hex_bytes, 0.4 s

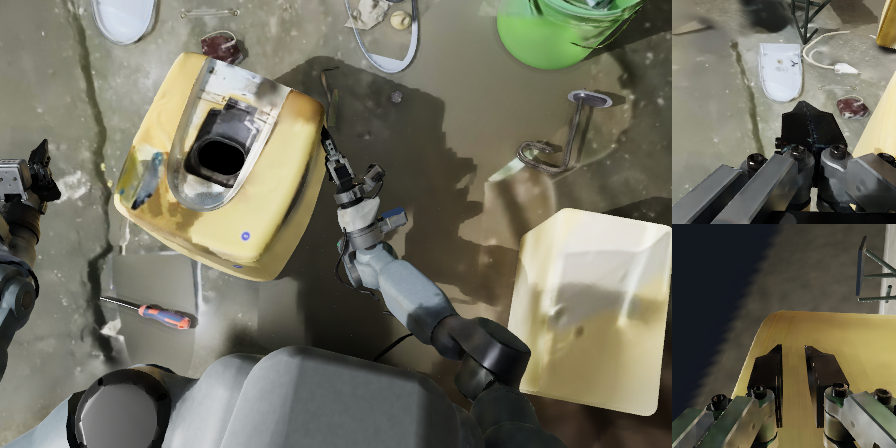R -27 1161 437, -37 -40 84, -16 92 36, 15. L -483 1009 353, -3 42 91, 100 0 3, 0. Camera 1443, 0 98 21, 100 0 0

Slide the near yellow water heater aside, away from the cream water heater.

7617F08CA7F97AB83DDA1800800800800800800FFF
